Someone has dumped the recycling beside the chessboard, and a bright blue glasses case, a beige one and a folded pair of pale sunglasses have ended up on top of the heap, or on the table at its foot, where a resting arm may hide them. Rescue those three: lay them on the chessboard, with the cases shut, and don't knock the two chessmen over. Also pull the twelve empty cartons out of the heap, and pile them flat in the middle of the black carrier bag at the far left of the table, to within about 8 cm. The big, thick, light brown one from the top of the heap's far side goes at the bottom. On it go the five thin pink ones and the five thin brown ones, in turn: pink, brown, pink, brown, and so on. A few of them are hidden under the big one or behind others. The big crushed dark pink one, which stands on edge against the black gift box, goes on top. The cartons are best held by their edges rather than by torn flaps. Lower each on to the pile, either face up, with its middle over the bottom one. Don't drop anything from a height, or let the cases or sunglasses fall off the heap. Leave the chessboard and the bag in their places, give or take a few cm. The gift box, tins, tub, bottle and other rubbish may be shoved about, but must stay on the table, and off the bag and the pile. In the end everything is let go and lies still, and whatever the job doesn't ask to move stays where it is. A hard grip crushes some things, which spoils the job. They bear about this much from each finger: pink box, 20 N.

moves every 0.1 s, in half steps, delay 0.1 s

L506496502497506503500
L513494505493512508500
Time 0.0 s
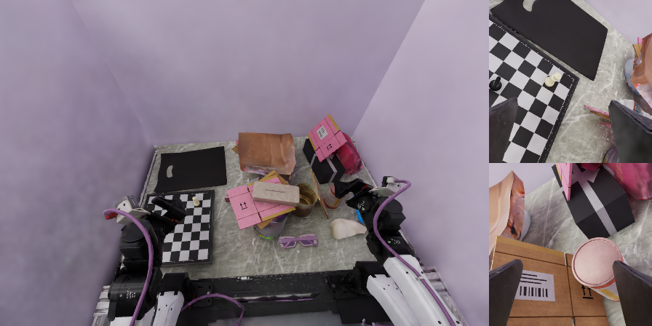C551 R592659352505516599588547488088 L435642323473530592577449539089

L524486511486522514500
L533474514483532519500
L540460514483540524500
L541456515485544524500
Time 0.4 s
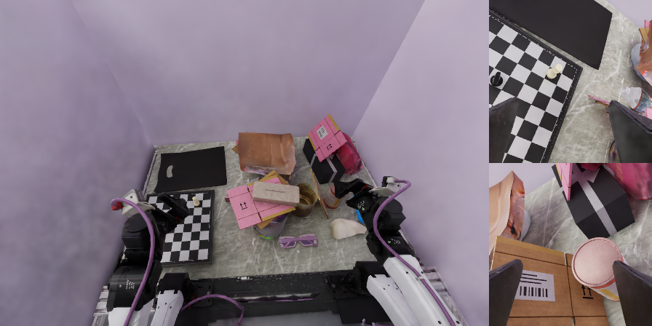C551 R592659352505516599588547488088 L438642326481538590583457535089

L547460512486546527500
L549462511486548527500
L551464512486550527500
L547464510488550528500
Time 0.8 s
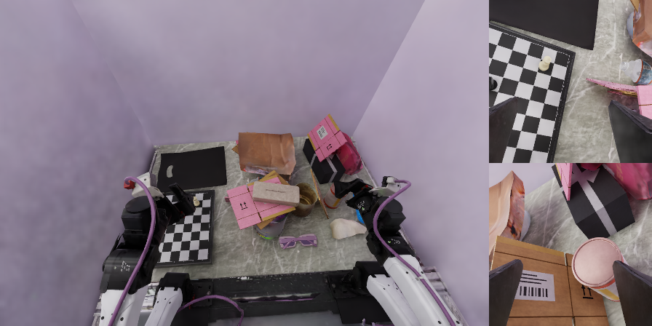C551 R592659352505516599588547488088 L445638329496546589593470519089

L545466510489550526500
L550468509491552525500
L550466509491554525500
L552468510494556523500
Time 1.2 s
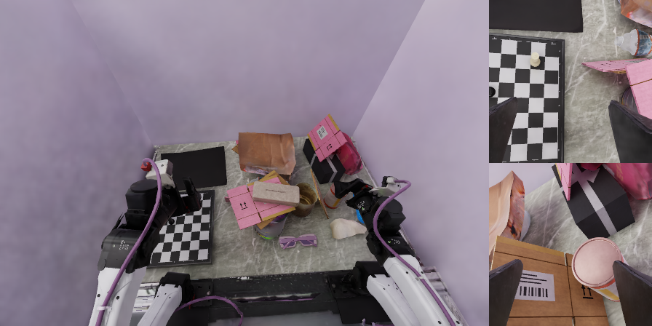C551 R592659352505516599588547488088 L452636331511554584598481500089

L552468508495556521500
L552470508495556520500
L555472507496556518500
L555472507498558518500
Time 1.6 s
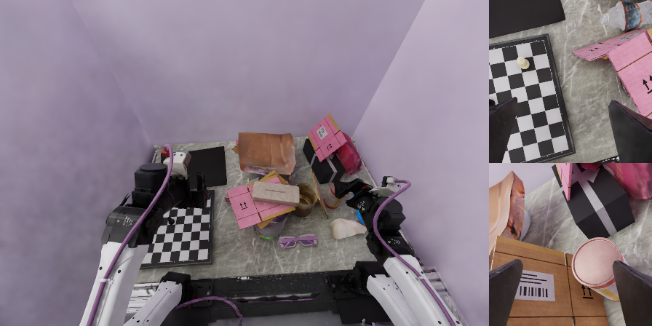C551 R592659352505516599588547488088 L459634335525562575597489477089

L557474506500558517500
L558476504501560515500
L560478504502560513500
L560482504500560511500
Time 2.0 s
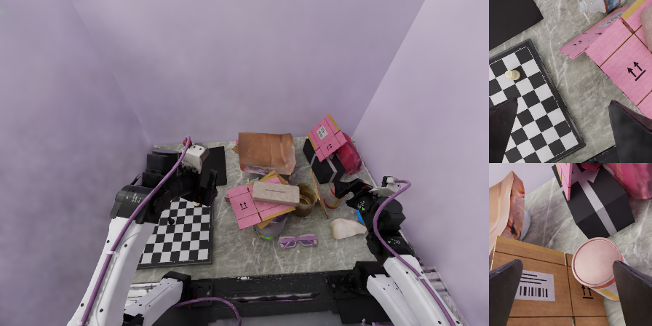C551 R592659352505516599588547488088 L467634338538567564588495453089

L562484505503560510500
L563484503504562508500
L565486502504562506500
L565486502505562504500
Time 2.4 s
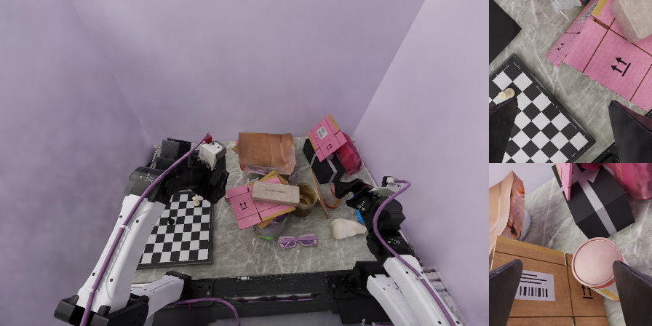C551 R592659352505516599588547488088 L475634340550571550573497431089

L568490501504562501500
L570494499504562499500
L571496498505562498500
L573498496506564496500
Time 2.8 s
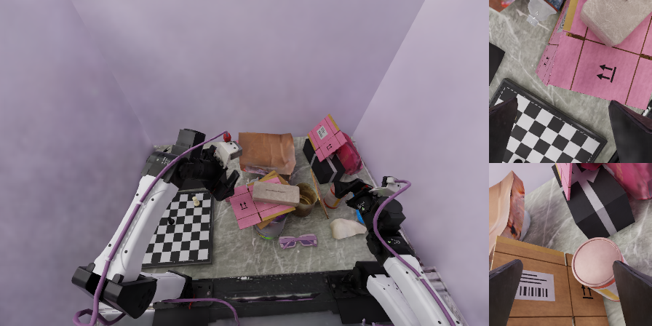C551 R592659352505516599588547488088 L485637343560573534552498415089

L574500494507564492500
L576500495506564489500
L579504492507562487500
L579504492507562486500
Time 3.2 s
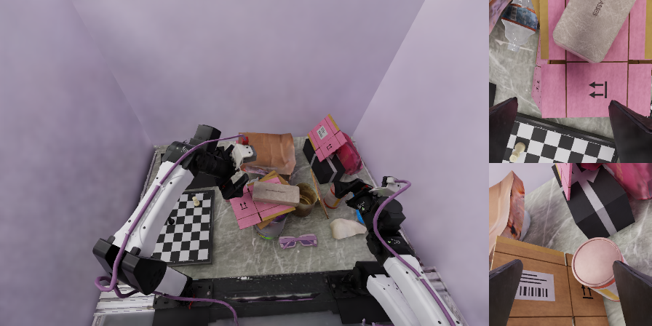C551 R592659352505516599588547488088 L495641344567572517527497404089

L560496487507548486500
L551492486505542485500
L548490485505536485500
L550488486504536482500
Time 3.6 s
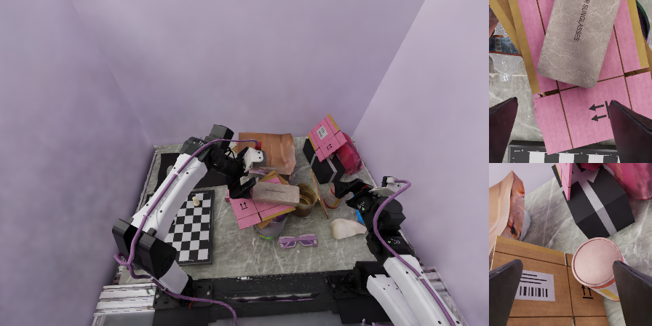C551 R592659352505516599588547488088 L502644345571570505508498400089

L546492484503534484500
L539490486501528485500
L533486486503524486500
L529482485503522486500
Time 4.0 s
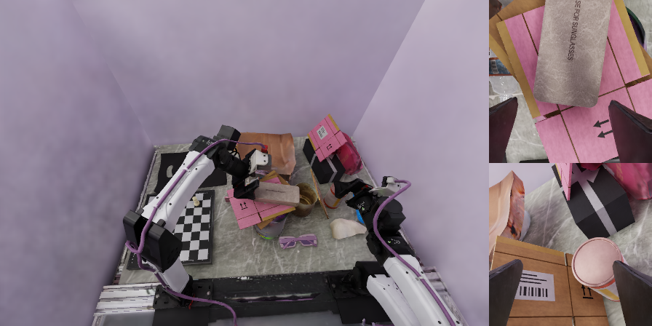C551 R592659352505516599588547488088 L507647345573568496496499400089

L529482485500520487500
L529484485500520487500
L528486487500520487500
L523484483498516489500
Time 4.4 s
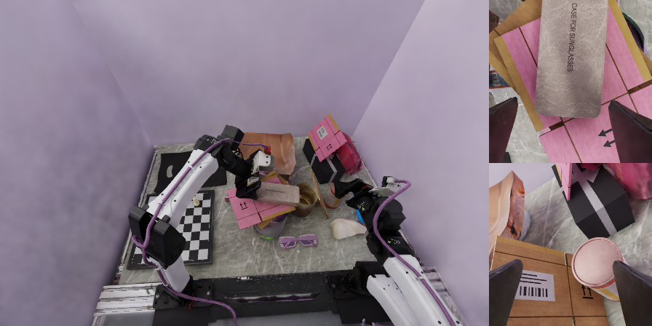C551 R592659352505516599588547488088 L510648345574566492490500401089

L516480484500512489500
L512476485499508491500
L510476484499508491500
L510476484499508491500
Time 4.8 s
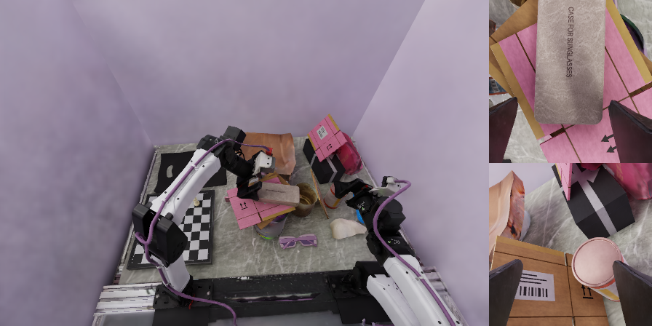C551 R592659352505516599588547488088 L511648345575566491487500401089

L510476484499508491500
L509478486499506491500
L507486487498504495500
L503494492
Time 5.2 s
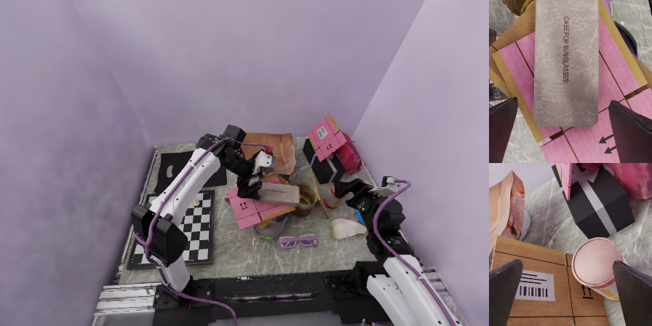C551 R592659352505516599588547488088 L512646343577563488485500401089

L499496496
hold
hold
hold
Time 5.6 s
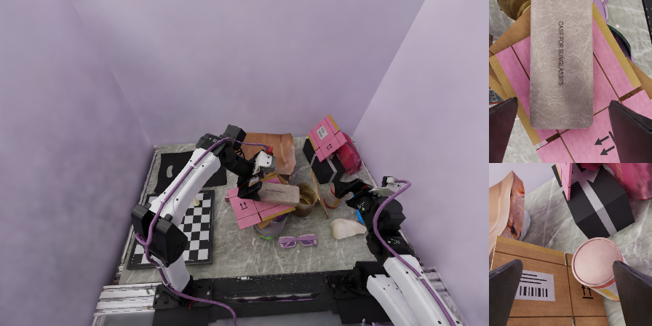C551 R592659352505516599588547488088 L512645343577563487484500401089

hold
L515508501504498501500
L532516501506498502500
L542524500506498502500
L544536501505496504500
L536540506504492506500
L528540512504490506500
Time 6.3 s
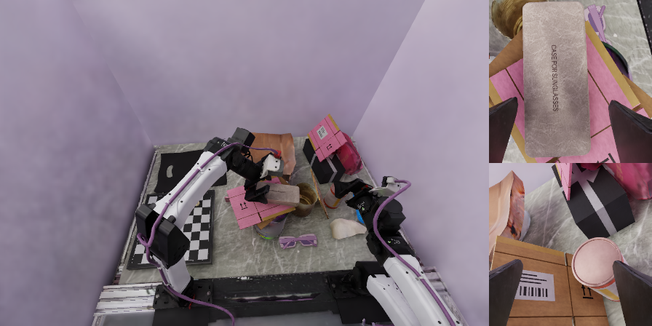C551 R592659352505516599588547488088 L520648340577562485480501402089

L523534514506490506500
L513528517504490506500
L509526516504490506500
L507528515502490505500
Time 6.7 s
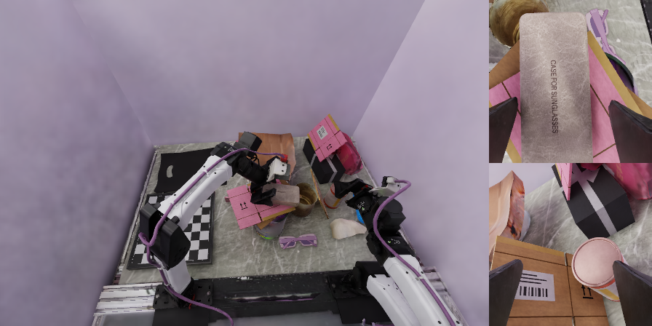C551 R592659352505516599588547488088 L523649340577562487481502402089

L511534512502490507500
L511534510502492507500
L511534510502492507500
L509532512502492505500
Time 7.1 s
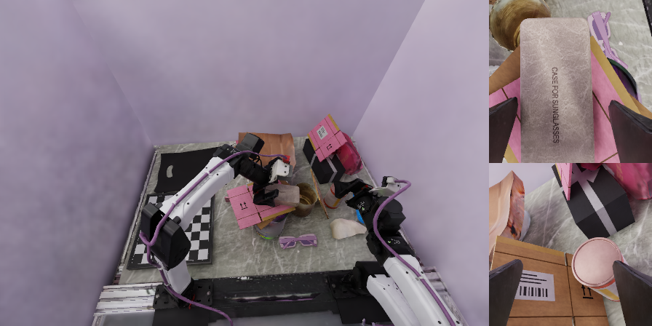C551 R592659352505516599588547488088 L526651340577562487481503402089

L504532514502492507500
L499528515502492507500
L497524514502492507500
L497524514502492507500
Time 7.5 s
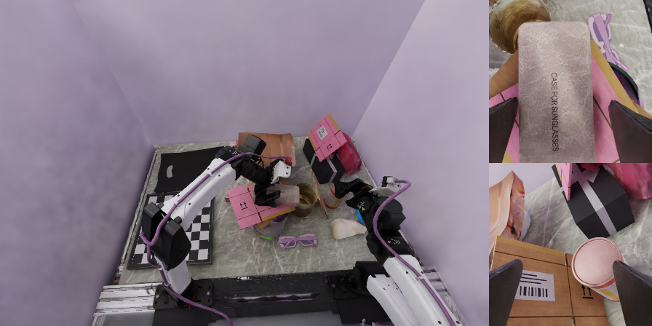C551 R592659352505516599588547488088 L526652340577562487482503402089

L497524514502492507500
L498522512500494506500
L497516508501496504500
L501510504
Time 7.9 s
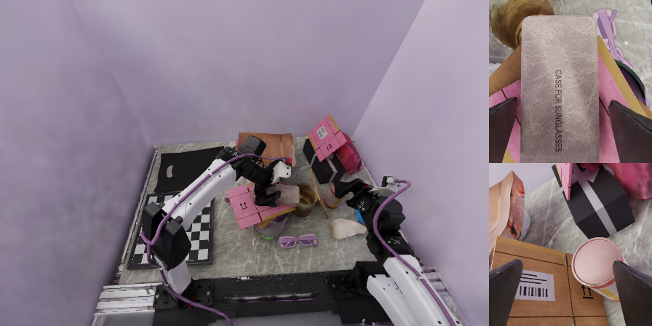C551 R592659352505516599588547488088 L526654341576564490484503401089

L499508502
hold
hold
L501500498498500499493
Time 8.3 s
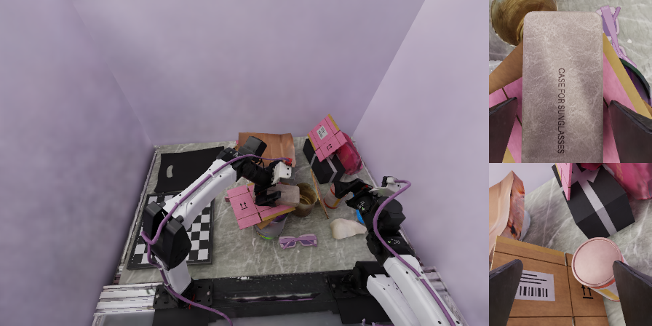C551 R592659352505516599588547488088 L526655341576564491485504401089

L501500498498500499493
L501500498498500499486
L501500498498500499486
L501500498500500500486
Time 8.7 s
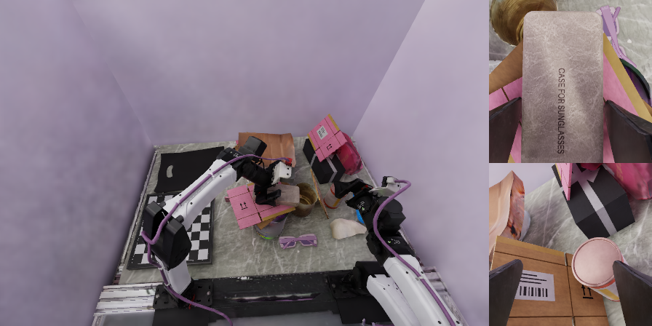C551 R592659352505516599588547488088 L526655341576565491485503401073

L501500498500500500486
L501498498500502500486
L500498500501500498486
L500498500501500498493
